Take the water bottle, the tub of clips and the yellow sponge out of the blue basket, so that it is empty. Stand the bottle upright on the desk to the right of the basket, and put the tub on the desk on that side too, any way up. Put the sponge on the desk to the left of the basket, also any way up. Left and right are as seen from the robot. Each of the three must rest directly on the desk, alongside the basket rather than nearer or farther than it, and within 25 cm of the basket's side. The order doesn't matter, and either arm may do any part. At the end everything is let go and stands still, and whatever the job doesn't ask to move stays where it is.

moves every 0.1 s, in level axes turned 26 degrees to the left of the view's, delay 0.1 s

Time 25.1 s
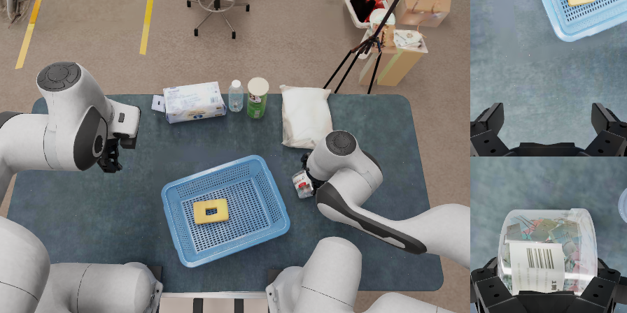C546 R564751482499600499487499401072e578639375 L445688541499600498451498413085e389602439

R500500501501500500513 L518528478
R500499500500500500507 L517527479501497500500
R500483500 L514520483
R500468500 L512517486
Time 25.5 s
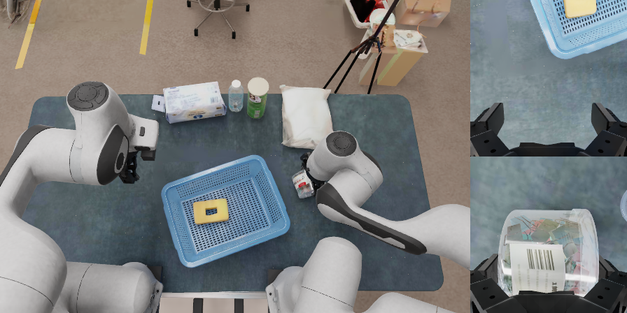C546 R564750483499600500487500401085e577639373 L452699533499600498454498411085e388602438

R500459499 L510515488500499499500
R500472497 L507510492
R499474498 L509514490501498500500
R499469499 L512517487
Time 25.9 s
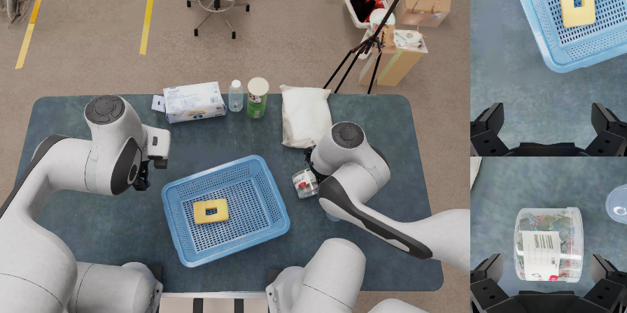C546 R564738483500600500487500401085e572636369 L455704529500600499456499410085e388602439

R500468499 L512518486
R500483498 L513520485500498500500
R499498499 L514521484500497499500
L518527479
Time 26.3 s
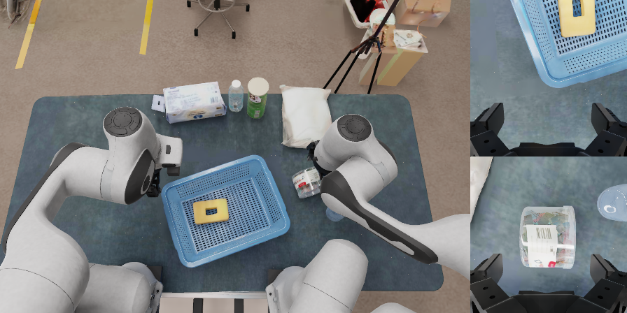C546 R564730483500600500487499401085e570636367 L461712523499600499458499409085e389601441

L517527479500498500500
L517525481500497500500
L518525481
L517526480501498500500
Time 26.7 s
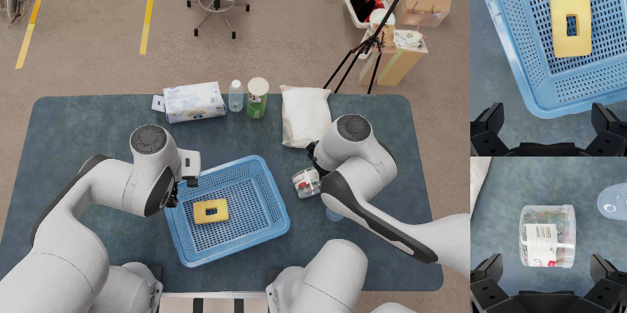C546 R564730483499600500487500401085e570636367 L468723514500600499460499408085e393599446

L516526480501497500500
L517526480
L517526480500498499500
L517526480500497500500
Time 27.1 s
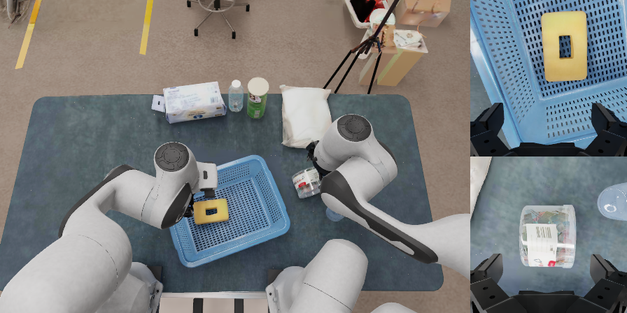C546 R564730483499600500487500401085e570636367 L474733506500600499463499407085e401596453

L517525481
L511515488
Re503506498 L508515492500498499500
Re503506498 L506515494
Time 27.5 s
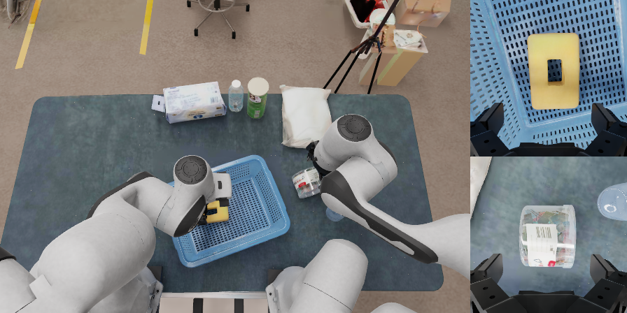C546 R564730483500600500488500401085e571637366 L479740501500600499466499406085e411595461

L508520491
L506513494
L504508499501499500500
L501508499
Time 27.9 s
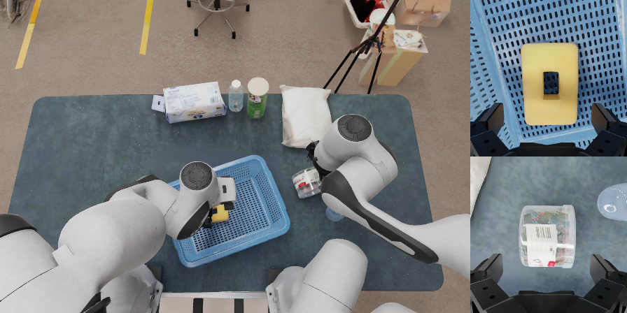C546 R564730483499600500487500401085e571638366 L481746498500600499467500406085e417595467

L501511498
L501510499500499500500
L502507500
L502507499
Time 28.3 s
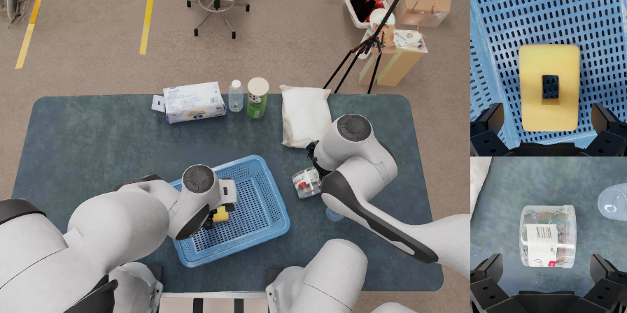C546 R564730483499600500487500401085e571638366 L481750497500600500468500405085e420596471

L502508499
L501507499
L501503500
Re502505498
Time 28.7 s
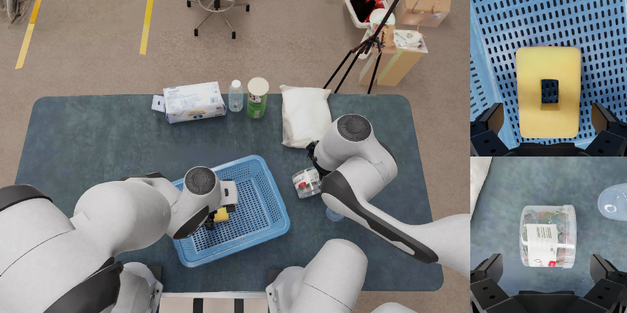C546 R564730483499600500487500401085e571638366 L481753497500600500468500405085e423596474

Re502505498
hold
hold
hold
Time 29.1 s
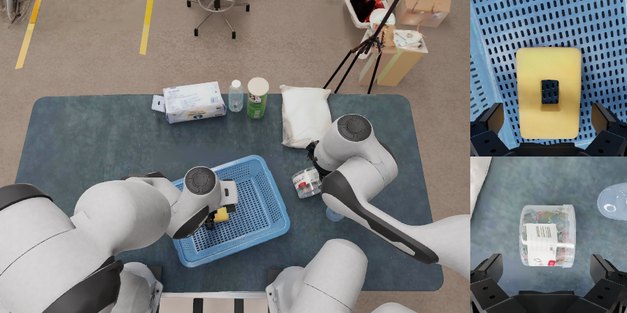C546 R564729483499600500487500401085e572639366 L482752497500600500468500405085e423597475

hold
L502508498500499500500
L503514497
L504514497
L502512501
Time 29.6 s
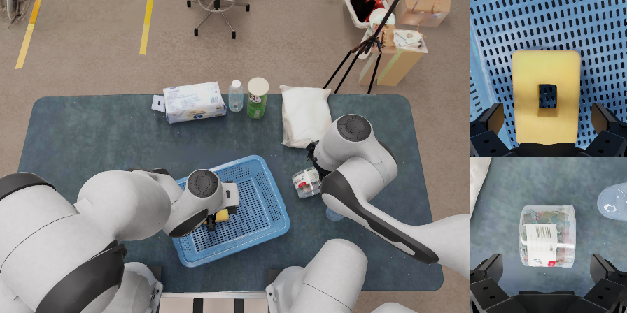C546 R564730483499600500487500401085e572639366 L482756496500600499469499405085e426598480

L501509502
L501511499
L501510499
L501508500
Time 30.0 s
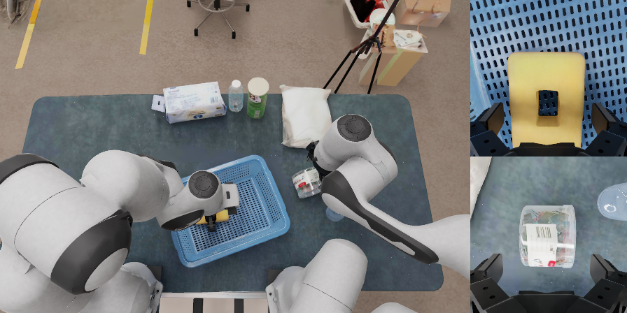C546 R564730483499600500487500401085e572639366 L482760496500600500469500405085e430600487

L501508499
L501509499
L501506501
L500503501500500500460
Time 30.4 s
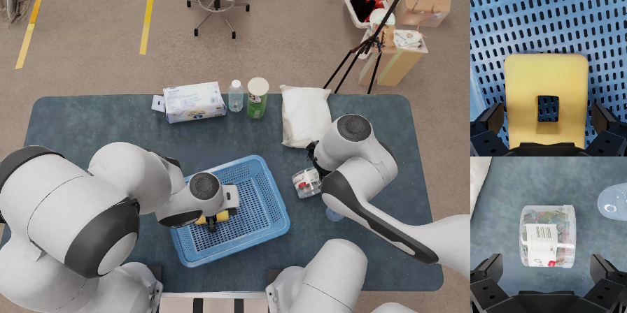C546 R564730483499600500487500401085e572639366 L482763496500600500469500405085e433602489

L500501500500500500460
L500501499500500500460
L500501499500500500460
L500501500500500500460
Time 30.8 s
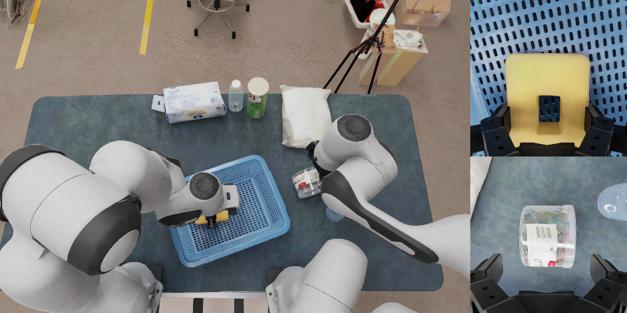C546 R564730483499600500487500401085e572639366 L482763496500600500469500405059e433602490

L500501500500500500460
L500501500500500500460
L500477500500500500460
L500452499
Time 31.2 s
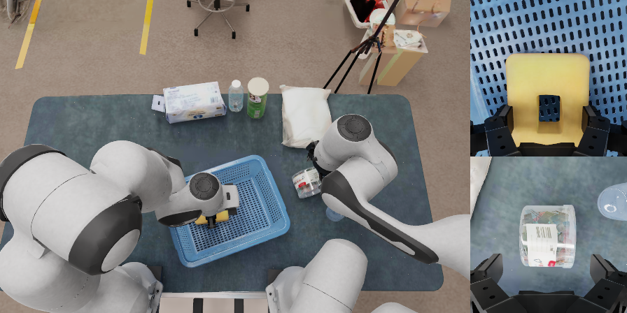C546 R564730483499600500487500401085e572639366 L483762496500600500469500405059e430600485

L495431502e430475392
L490421501e418485380
L482425501497500500490e417497391
L476430503495501499490e419507406
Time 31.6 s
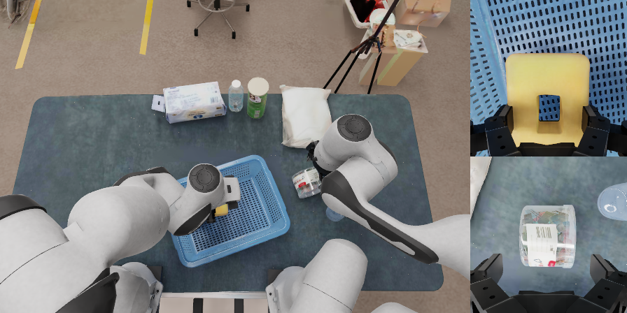C546 R564730483499600500487500401085e572639366 L481742500498600502470502405059e414596465

L469454507494501499490e441512438
L468481515495500501490
L469502521496500502490
L471499522497501501490
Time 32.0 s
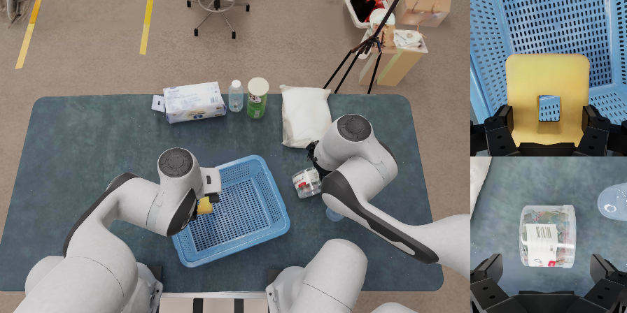C546 R564730483499600500487500401085e572639366 L469730504498600495470495405059e396599444

L469497519498501500490
L468499519497500501490
L468500519497500501490
L469499520497500501490
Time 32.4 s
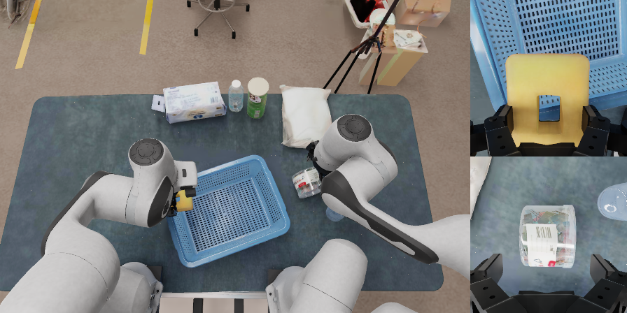C546 R564730483499600500487500401085e572639366 L457730512497600491470491405059e396599443

L469499519497500501490
L468499519
L469501520497501501490
L469503519497501501490
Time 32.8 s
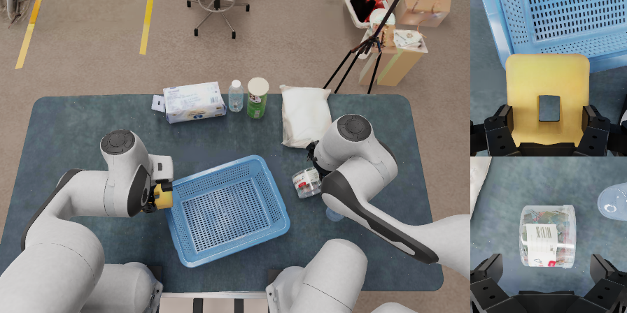C546 R564730483499600500487500401085e572639366 L444729520496599488470487406059e398599445

L471510518496500501490
L473514518497500501490
L480524514
L485529511
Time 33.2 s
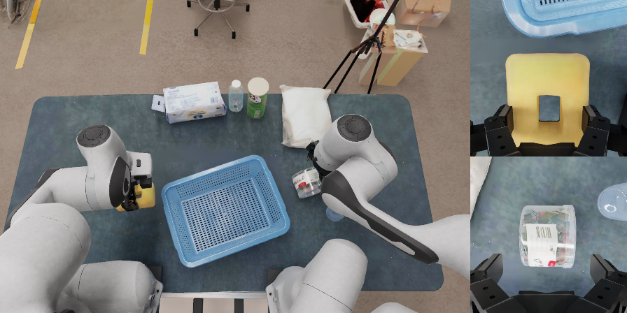C546 R564730483499600500487500401085e572639366 L433735527494598483470482406059e403596455

L492535506
L495536503
L499521502
L500518501
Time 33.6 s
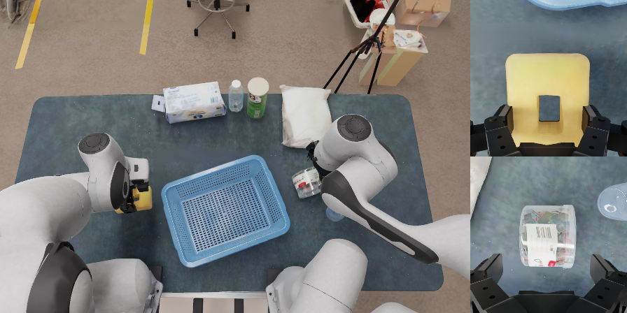C546 R564730483499600500487500401085e572639366 L431749528494598483470482406059e409595472

L500516501
L499523500
L500515500
L500509502
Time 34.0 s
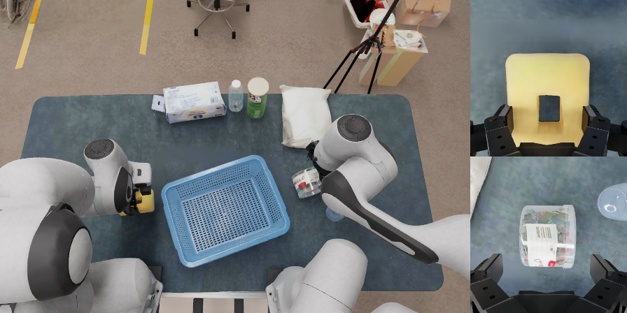C546 R564730483499600500487500401085e572639366 L431756528494598483470482406059e412596483

L500508501
L499511500
L500510501
L501506501
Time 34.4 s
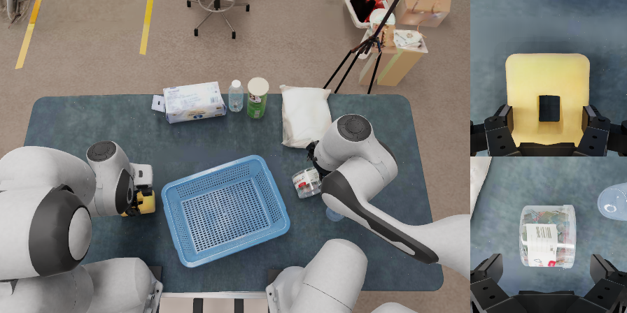C546 R564730483499600500487500401085e572639366 L431759528494598483470483406059e413597489

L500506501
L500505501
L499505501
L499505501
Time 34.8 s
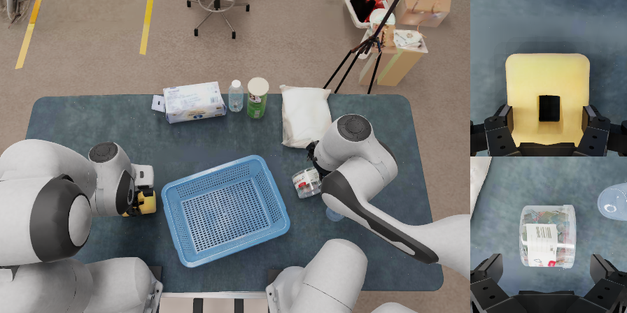C546 R564730483499600500487500401085e572639366 L431761528494598484470483406059e414598493

L499503500
hold
hold
hold
